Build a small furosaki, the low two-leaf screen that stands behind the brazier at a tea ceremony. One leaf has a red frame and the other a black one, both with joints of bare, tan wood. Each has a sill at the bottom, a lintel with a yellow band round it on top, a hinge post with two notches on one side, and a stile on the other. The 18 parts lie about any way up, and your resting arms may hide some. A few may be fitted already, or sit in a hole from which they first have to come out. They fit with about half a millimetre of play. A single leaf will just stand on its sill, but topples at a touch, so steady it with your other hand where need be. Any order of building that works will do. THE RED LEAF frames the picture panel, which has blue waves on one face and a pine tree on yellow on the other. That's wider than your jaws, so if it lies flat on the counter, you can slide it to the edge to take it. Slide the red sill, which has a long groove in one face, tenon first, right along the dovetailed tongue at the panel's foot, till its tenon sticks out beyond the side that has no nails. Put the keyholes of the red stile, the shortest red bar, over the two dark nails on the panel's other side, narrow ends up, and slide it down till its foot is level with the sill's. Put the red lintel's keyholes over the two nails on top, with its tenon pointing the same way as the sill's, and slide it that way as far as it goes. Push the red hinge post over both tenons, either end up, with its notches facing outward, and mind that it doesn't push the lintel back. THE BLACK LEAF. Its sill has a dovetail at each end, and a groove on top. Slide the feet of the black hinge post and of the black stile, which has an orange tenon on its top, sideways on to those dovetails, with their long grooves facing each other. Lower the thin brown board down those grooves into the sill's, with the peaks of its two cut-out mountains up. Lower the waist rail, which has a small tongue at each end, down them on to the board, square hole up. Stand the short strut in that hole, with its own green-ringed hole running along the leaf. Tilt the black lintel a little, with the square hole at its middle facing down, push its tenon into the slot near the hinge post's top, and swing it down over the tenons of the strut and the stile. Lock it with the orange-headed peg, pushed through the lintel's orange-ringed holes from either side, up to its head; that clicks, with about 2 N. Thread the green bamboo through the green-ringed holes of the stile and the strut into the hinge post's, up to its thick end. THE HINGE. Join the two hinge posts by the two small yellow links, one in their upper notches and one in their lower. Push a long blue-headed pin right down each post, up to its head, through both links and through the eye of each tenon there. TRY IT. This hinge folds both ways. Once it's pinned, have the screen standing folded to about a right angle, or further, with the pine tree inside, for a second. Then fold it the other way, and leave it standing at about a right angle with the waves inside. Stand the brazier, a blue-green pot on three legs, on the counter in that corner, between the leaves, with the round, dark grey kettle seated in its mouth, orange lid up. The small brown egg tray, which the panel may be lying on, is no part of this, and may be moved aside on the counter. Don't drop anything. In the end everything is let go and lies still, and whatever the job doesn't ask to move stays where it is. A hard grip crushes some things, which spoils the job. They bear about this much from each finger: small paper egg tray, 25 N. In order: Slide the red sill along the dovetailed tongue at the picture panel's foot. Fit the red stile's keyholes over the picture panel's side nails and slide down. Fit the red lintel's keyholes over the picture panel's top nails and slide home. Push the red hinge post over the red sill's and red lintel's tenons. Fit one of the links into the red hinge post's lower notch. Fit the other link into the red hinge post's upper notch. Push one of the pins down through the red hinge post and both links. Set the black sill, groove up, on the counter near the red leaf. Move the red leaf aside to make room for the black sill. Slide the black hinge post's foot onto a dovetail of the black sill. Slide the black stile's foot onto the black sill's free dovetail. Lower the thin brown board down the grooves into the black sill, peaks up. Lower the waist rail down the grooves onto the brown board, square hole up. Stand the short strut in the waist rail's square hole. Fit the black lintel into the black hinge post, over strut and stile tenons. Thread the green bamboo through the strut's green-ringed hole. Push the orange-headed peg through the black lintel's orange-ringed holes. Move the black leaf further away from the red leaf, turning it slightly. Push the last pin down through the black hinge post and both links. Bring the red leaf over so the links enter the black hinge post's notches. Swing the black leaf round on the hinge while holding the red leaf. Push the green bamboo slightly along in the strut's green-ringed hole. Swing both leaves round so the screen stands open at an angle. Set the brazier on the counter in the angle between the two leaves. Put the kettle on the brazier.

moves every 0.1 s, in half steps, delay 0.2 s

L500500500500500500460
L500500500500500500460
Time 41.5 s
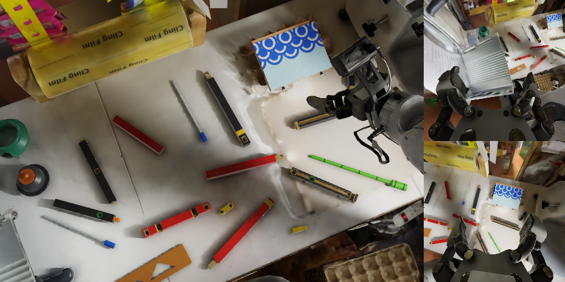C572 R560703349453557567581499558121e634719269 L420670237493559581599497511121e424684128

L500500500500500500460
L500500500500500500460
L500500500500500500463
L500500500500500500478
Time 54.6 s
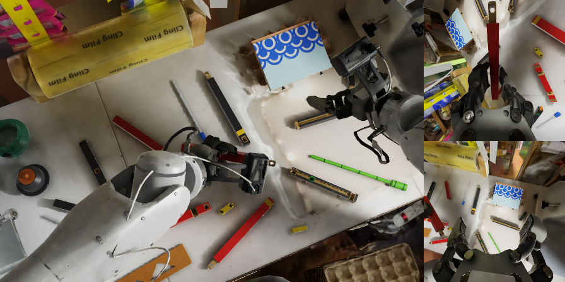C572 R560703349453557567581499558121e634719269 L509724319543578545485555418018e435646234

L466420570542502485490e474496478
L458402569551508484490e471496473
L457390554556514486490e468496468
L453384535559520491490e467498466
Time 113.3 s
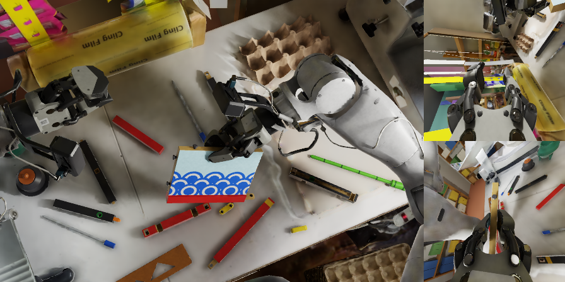C572 R501714313418535455474548584013e611711293 L461675333587516546493598480037e416658225

R459534489531486490490
R457536489533486491490
R457538491533488489490
R459532489529488490490
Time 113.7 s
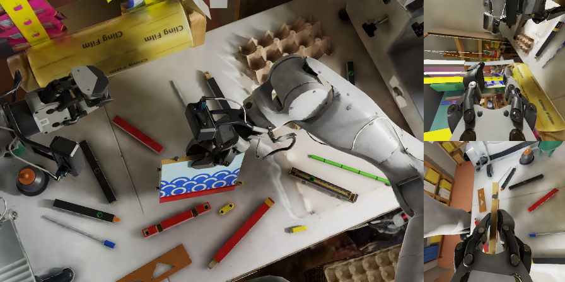C572 R493722312425552459470529591013e604708297 L461675333587516546493598480037e416658225

R466524488524488493490
R472522490520490494490e476484509
R485512495511496496490e490484506
R493512496507498497490
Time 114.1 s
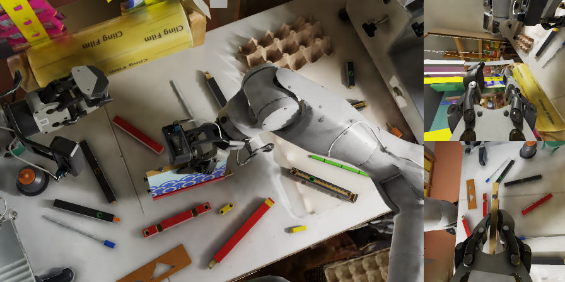C572 R485728311432564465465513593013e597708299 L461675333587516546493598480037e416658225

R494516501507498497490
R492518498505496497490
R493516496504498499490
R494516499504498499490
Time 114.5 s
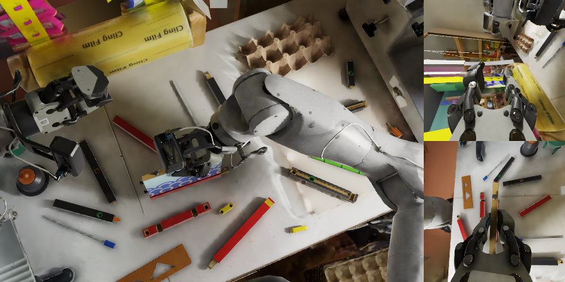C572 R483731310434567467463508593013e595706300 L461675333587516546493598480037e416658225

R497516497504498499490
R496514499505498497490
R497512497
R498508498
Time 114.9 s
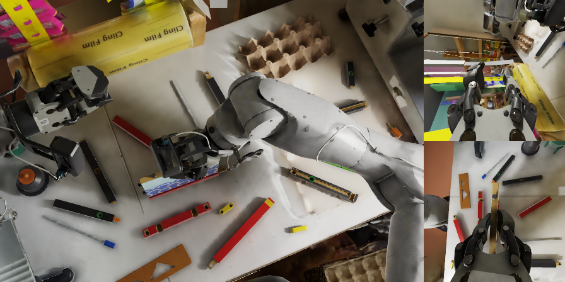C572 R482733310434569469462505592013e594707300 L461675333587516546493598480037e416658225

hold
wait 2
R500508500
R500512500
R500514498502500500490
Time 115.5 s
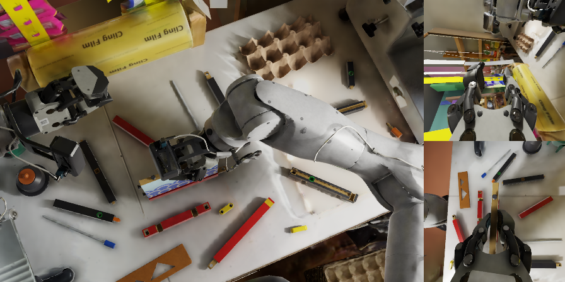C572 R482734310435570469461505592013e593707300 L461675333587516546493598480037e416658225

R501514496
R501514496
R500512498502500498490
R502506500
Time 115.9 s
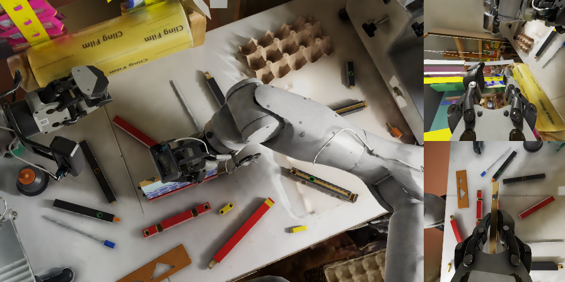C572 R481737309435570470461504592013e594709300 L461675333587516546493598480037e416658225

hold
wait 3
R502502500500500500514
R502502500500500500514
R500502500500500500512
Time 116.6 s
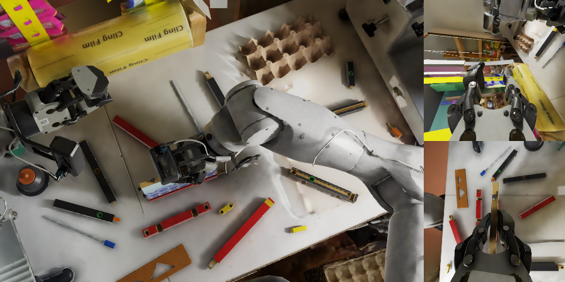C572 R481738309435570470461503592013e594709300 L461675333587516546493598480037e416658225

hold
hold
hold
hold
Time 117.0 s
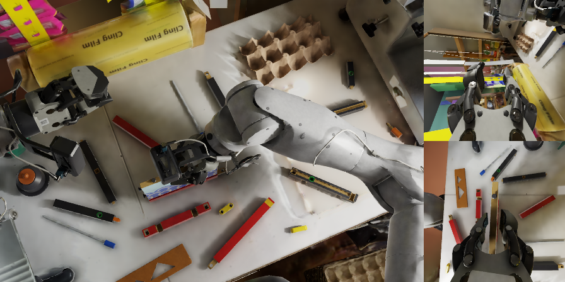C572 R482738309435570470461503592026e594709300 L461675333587516546493598480037e416658225

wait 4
L500492502498498498500e500494498
L500474502493490494500e501480484
L496452501488478491500e500458463
L492434492482470488500e501442441
L484438480474464486500e503434423
L479452465469460485500e504434409
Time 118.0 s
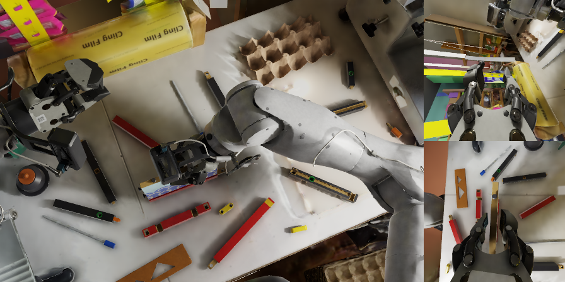C572 R482738309435570470461503592026e594709300 L460668334582514555502596472037e416653220

L477474446463460484500e506440397
L479498426459464483500e508452391
L489520412456470484500e509464393
L498534405458476487500e509476402
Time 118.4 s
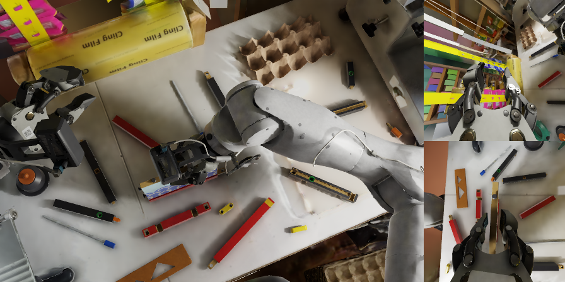C572 R482738309435570470461503592026e594709300 L455661327566521572525584452037e416641202

L508538410463484490500e508486416
L512532425471490492500e506494436
L511520451483496494500e505498460
L507508479e502500482
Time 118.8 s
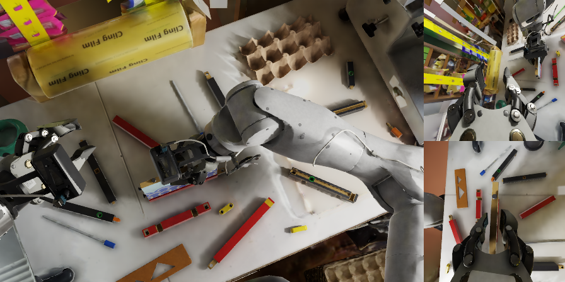C572 R482738309435570470461503592026e594709300 L455669309557537574542564436037e418636185

L501502494
L500502498
hold
hold
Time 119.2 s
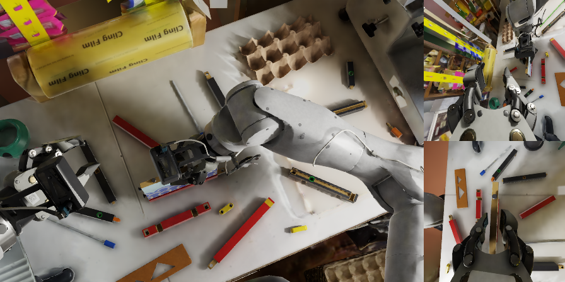C572 R482738309435570470461503592026e594709300 L456670305557540572544560433037e418636181

R517476508
R531452515
R528432531503508497514
R515424536501516494514
R489426541502524490508
R470432545503528484500e460428514
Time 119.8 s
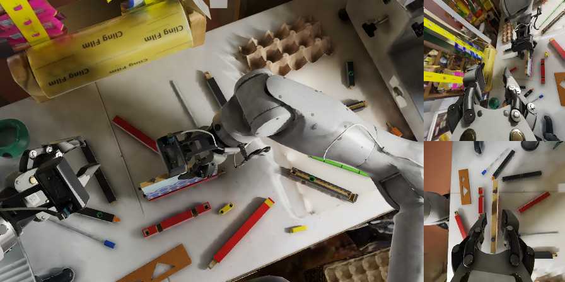C572 R486729312436571472464505593034e595704300 L456670305557540572543560433037e418636181

R458448542501528484500e448426511
R458464550501528484500
R456484552501528484500
R452496549501528484500
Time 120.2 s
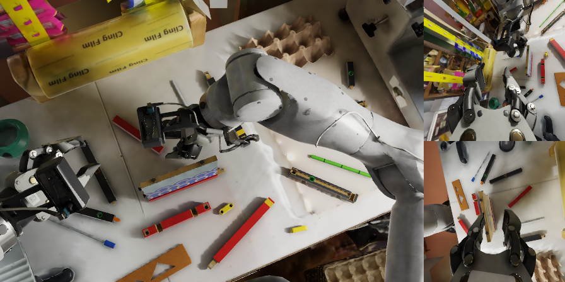C572 R480718321439578484485508599039e588692302 L456670304557540572543560433037e418636181

R456518542500528482500e435456496
R461534538500530482500e440458493
R475550531502530482500
R484560519500528484500
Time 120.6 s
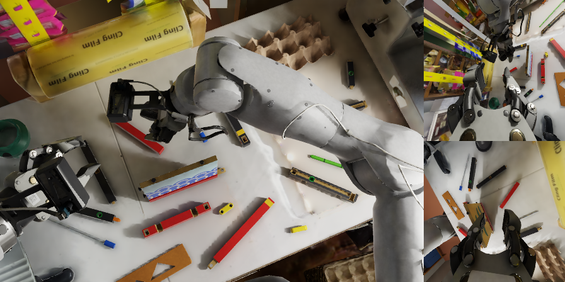C572 R472720331447585496507509599039e575685302 L456670304557540572543560433037e418636181

R489566512500526484500
R490570510500526484500
R490570508499524485500e463498492
R490572510499524485500e457500491
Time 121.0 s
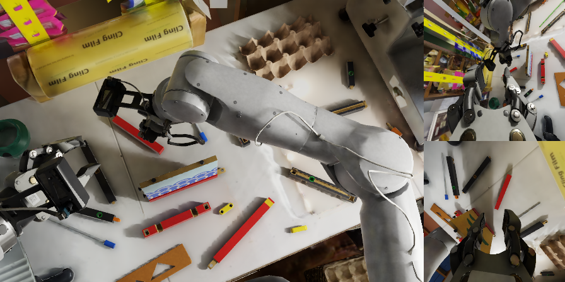C572 R469732335458591507529506596039e567684301 L456670305557540572543560433037e418636181

R498540510500514490500
R493532505500512492500
R494538509500518490500
R495544503500516490500
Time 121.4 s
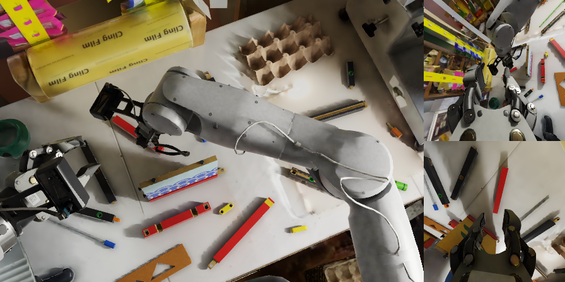C572 R467743337467594511542504591039e560685300 L456670304557540572543560433037e418636181

R496526499499508494500
R497520503499508496500
R499520506499510496500
R500522502499508496500e481496492
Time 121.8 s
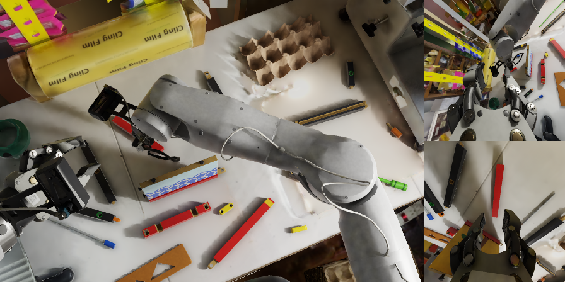C572 R466750338473595514551501586039e555687299 L456670304557540572543560433037e418636181

R498518502499506496500e483492492
R501512506501506494500
R499510506501506496500
R498512502500506498500
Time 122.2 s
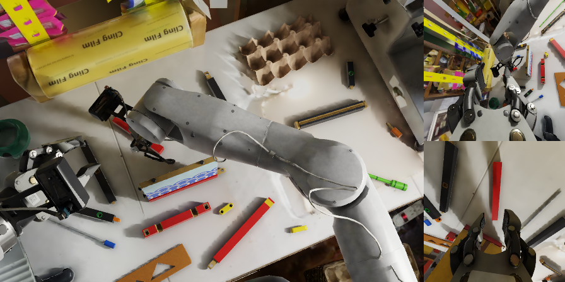C572 R465754338477596515555500584039e552687298 L456670304557540572543560433037e418636181

R500514502500506498500
R500510502
R500504502
hold
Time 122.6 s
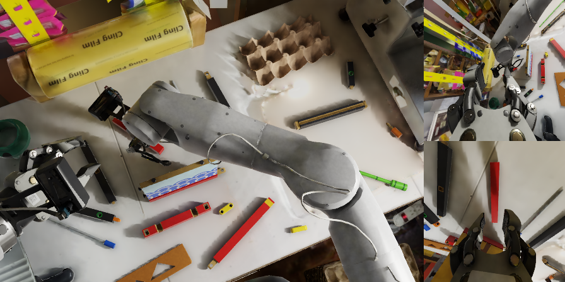C572 R465756339479596516558499582039e550688297 L456670304557540572543560433037e418636181

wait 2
R497516503
R494528507500502498500
R495532503
R493524503
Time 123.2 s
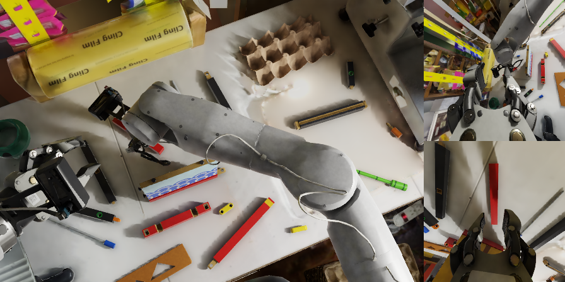C572 R465758339479596516559499581039e549689296 L456670305557540572543560433037e418636181

R498514502
R498512502
R498512502
R498514502
